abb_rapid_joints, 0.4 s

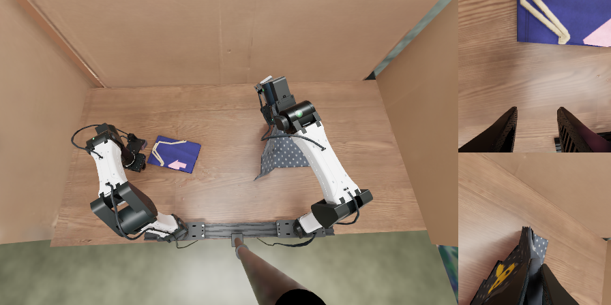R joints 25 100 109 -65 23 -14, 425 -133 322, 68 -14 -72, 33 -81 48, 12. L joints 31 99 80 -72 -1 44, 259 416 135, -1 0 -100, -21 -98 1, 39. Camera 29 39 930, 33 0 -94, -2 -100 -1
T_ROB_R: MoveAbsJ [24.5,99.5,109.5,-64.8,22.8,-13.8], vmax, fine, tool0;
T_ROB_R: g_MoveTo 11.9;
T_ROB_L: MoveAbsJ [31.3,98.7,79.7,-72.2,-1.3,44.0], vmax, fine, tool0;
T_ROB_L: g_MoveTo 39.2;

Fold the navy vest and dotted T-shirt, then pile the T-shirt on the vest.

T_ROB_R: MoveAbsJ [24.7,99.9,109.6,-65.1,23.3,-13.8], vmax, fine, tool0;
T_ROB_R: g_MoveTo 0.0;
T_ROB_L: g_MoveTo 40.0;
